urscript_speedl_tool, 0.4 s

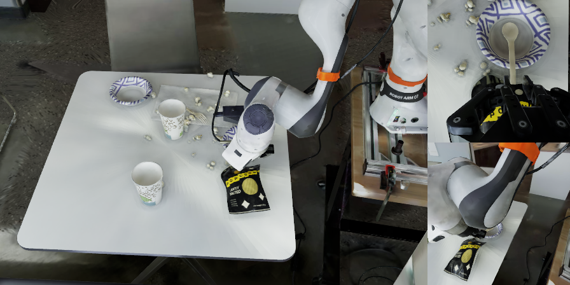R 97 1029 893, 0 90 44, 100 -1 2, 26. Camera 1105, 0 73 68, 100 0 0

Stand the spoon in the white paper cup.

speedl(in_tool([0.001, 0.000, 0.037, 0.00, 0.00, 0.00]), a=5)
rq_move(179)
